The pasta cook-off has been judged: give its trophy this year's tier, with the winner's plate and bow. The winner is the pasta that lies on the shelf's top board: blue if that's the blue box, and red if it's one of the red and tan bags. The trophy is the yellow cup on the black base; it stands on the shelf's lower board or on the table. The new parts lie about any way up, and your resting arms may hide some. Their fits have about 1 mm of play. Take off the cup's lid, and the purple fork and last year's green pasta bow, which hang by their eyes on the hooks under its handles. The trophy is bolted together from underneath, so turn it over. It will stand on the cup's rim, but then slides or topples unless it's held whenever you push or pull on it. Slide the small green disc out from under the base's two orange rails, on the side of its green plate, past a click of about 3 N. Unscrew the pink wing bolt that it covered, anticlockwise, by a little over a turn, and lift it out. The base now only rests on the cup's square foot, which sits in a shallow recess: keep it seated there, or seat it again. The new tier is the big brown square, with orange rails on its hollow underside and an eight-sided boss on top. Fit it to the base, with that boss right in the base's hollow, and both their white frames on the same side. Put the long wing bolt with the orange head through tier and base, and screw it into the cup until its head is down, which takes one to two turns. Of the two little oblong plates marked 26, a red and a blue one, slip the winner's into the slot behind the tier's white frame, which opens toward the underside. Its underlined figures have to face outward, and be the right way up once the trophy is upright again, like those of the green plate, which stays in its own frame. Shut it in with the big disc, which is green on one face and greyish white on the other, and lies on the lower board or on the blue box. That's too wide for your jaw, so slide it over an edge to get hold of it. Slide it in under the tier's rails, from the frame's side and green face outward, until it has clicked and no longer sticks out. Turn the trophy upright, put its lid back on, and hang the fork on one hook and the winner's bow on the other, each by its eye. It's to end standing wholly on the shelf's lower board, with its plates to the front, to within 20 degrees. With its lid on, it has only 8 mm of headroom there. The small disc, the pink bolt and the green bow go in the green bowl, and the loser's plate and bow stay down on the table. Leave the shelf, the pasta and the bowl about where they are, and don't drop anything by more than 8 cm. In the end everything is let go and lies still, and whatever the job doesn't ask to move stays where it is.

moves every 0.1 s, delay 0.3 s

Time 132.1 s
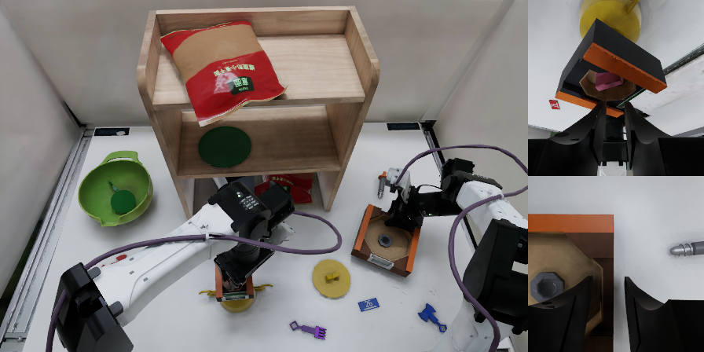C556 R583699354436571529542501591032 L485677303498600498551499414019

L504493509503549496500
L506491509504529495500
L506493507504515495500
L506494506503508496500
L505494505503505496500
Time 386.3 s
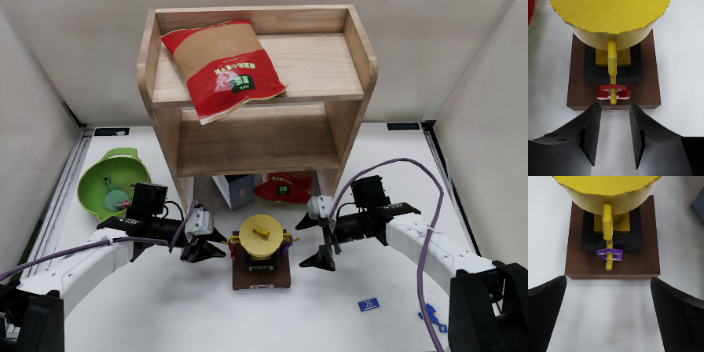C556 R523683327407538495496503600088 L477682324593536506506499400029

R493478471508535507500 L470491487498503498500
R486475488511544507500 L472493485497503497500
R480478509512548508500 L483495486497503497500
R481484517509552510500 L493498487496503497500
R485484524508553511500 L501498489496503496500
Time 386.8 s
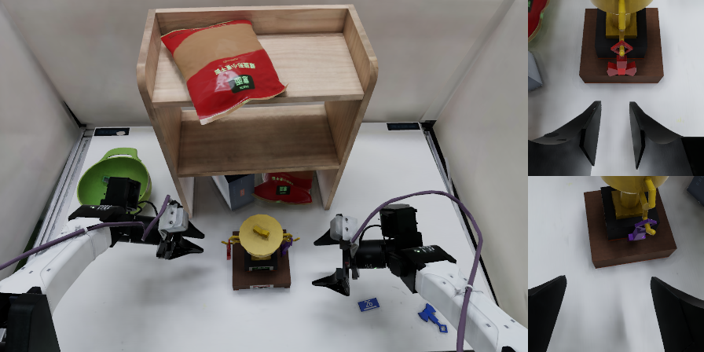C556 R527679313408534517518498598088 L464679325592537508508503400029

R489484528508554512500 L503497493496502496500
R492485530509553512500 L503496495496501496500
R495487530510554512500 L503496496496501496500
R496490529510553512500 L502497497496501497500
R496491528511553512500 L501497499497501498500
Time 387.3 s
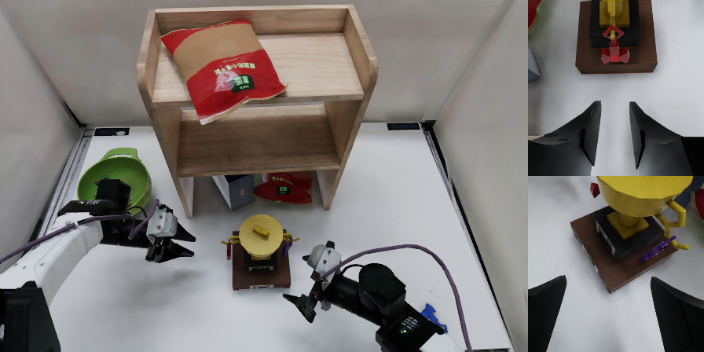C556 R515680308421529554555493583088 L462679322593537506506503400029

R495489527512552514500
R493482528513551516500
R489474529514548519500
R488474526514545520500
R490482522512540518500
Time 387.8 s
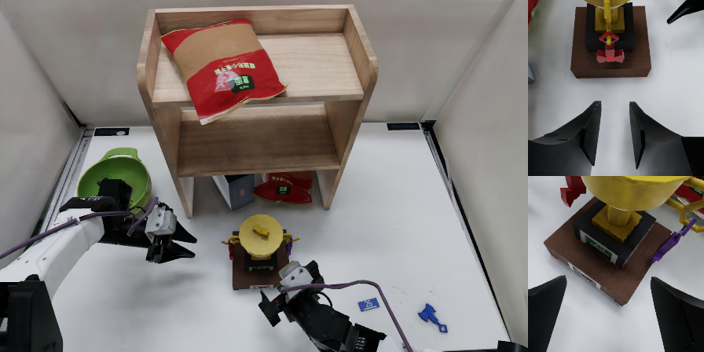C556 R507689310451526583583486553088 L463678322594534504504499400029

R492490518510536515500
R499491512508527512500
R505489508507520510500
R509488503505514508500
R507489502504511507500
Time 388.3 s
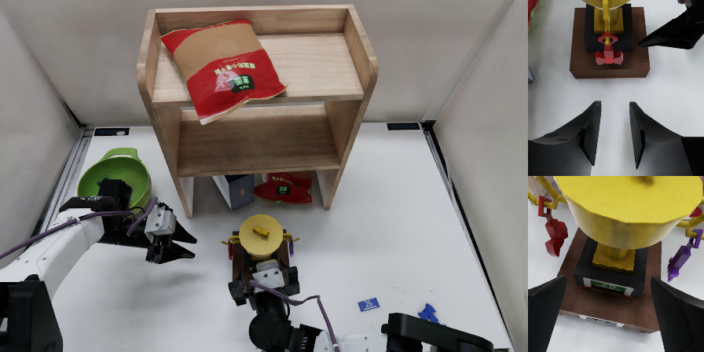C556 R498688318483512598598492518088 L463678322594534504505499400029

R505491501503509506500
R504492501503508505500
R503493500503507504500
R503496500502505503500
R504499500501504501500
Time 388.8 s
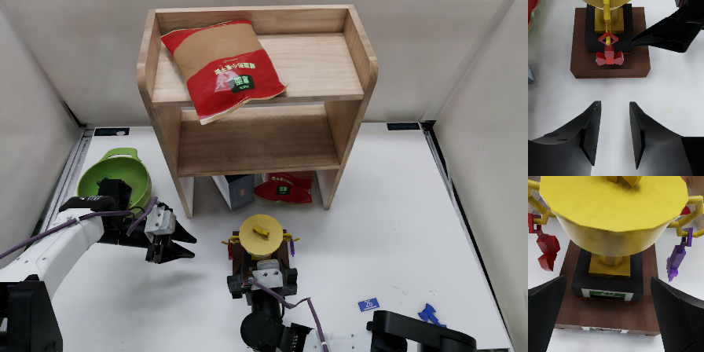C556 R500686319490509599599497510088 L463678322594534504505499400029

R503500500
hold
hold
hold
hold
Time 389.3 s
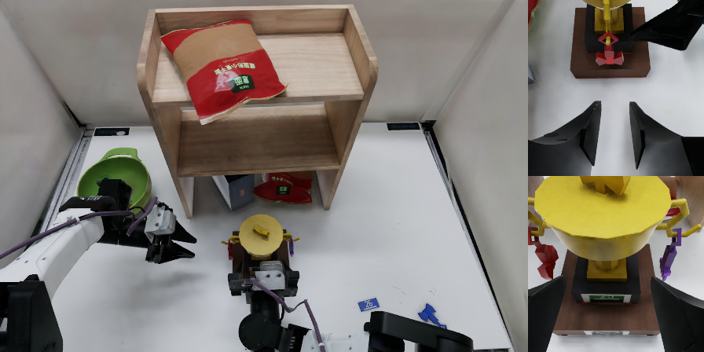C556 R501685319495507600600500505088 L463678322594534504505499400029

hold
hold
hold
hold
hold
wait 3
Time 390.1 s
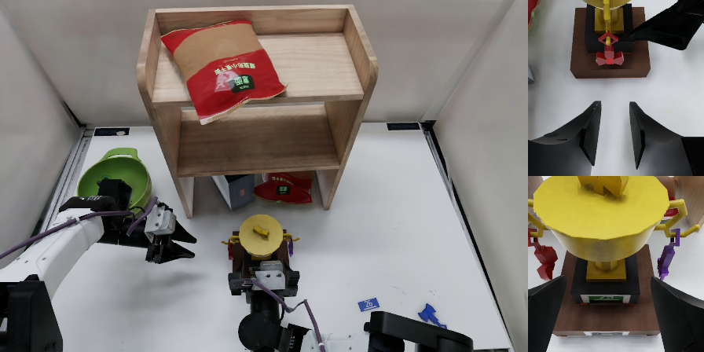C556 R501685319495507600600499505088 L463678322594534504505499400029

hold
hold
hold
hold
hold
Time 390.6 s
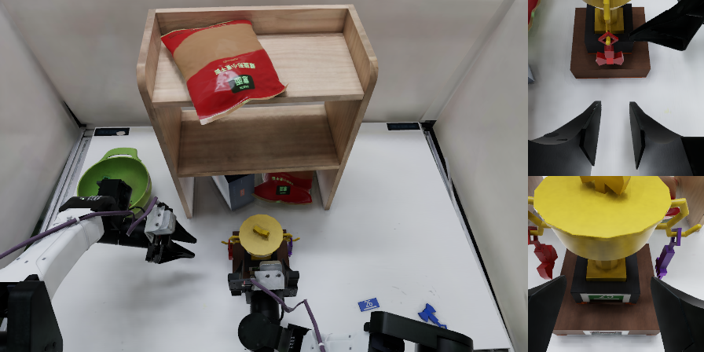C556 R501685318495507600600499505088 L463678322594534504505499400029

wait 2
R499500500
R498500500501499501500
R498499500
hold
R499500501
R500502502
R500504503
R501505504
R501504503
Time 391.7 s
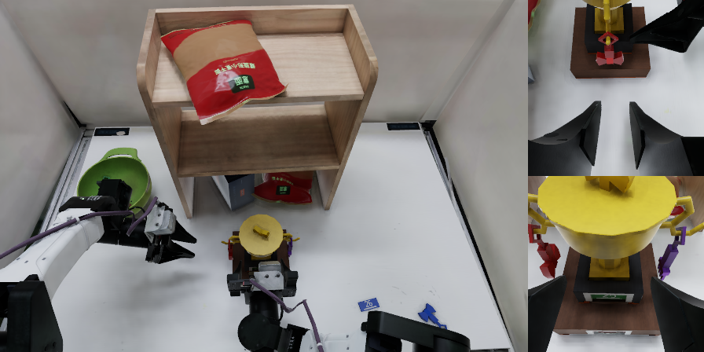C556 R500686318494507600600500506088 L463678322594534504505499400029

R501503502
R502503502
R502504502
R503505502
R503506502
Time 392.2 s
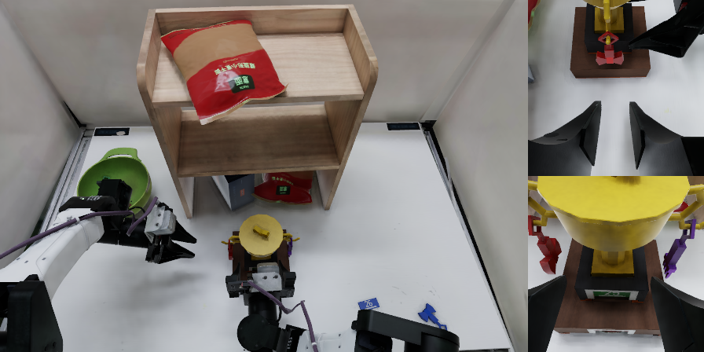C556 R499688319493507599600500507088 L463678322594535504505499400029

R503508502
R503510502
R503508502
R504508502
R504507502
